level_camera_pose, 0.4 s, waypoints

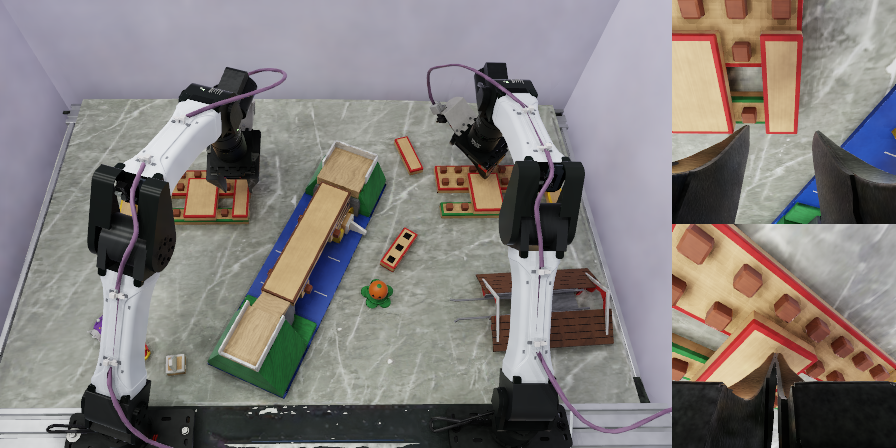R 334 927 704, 0 98 20, 72 -14 68, 0. L -165 892 637, 2 97 26, 100 -2 1, 46. Camera 974, 3 85 52, 100 -3 0
R584732426500598520572486568000 L459723409502597526600498501046

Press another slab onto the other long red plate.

R584726426500598520572486568000 L459723409502596526600498502046
